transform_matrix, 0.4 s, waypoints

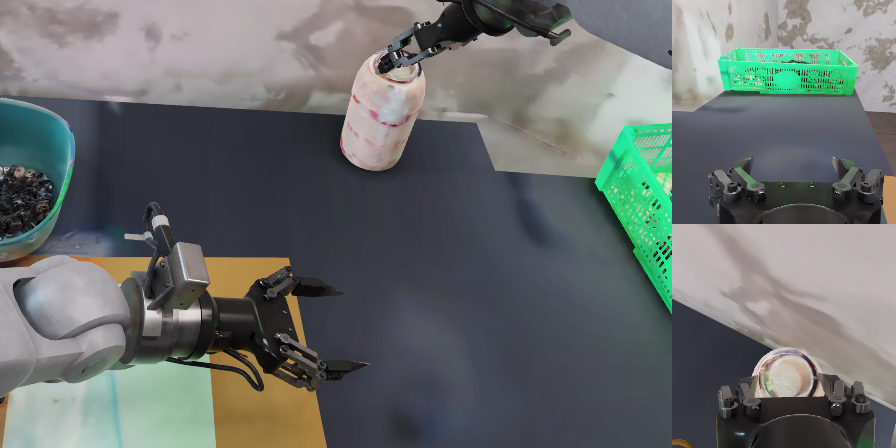R 752 -115 166, 44 25 -87, 50 -87 0, 69. L 387 -6 106, 16 -92 -35, -98 -17 0, 87. Camera -12 204 780, 61 -24 -76, -13 -97 20
right matrix: 0.751 0.497 0.435 0.752 0.429 -0.868 0.249 -0.115 0.502 0.000 -0.865 0.166; gripper: 0.069
left matrix: 0.063 -0.985 0.161 0.387 -0.340 -0.173 -0.924 -0.006 0.938 0.004 -0.346 0.106; gripper: 0.087

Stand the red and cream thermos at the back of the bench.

right matrix: 0.754 0.496 0.430 0.751 0.429 -0.869 0.248 -0.114 0.497 -0.002 -0.868 0.159; gripper: 0.029
left matrix: 0.064 -0.984 0.168 0.388 -0.335 -0.180 -0.925 -0.005 0.940 0.003 -0.341 0.105; gripper: 0.088
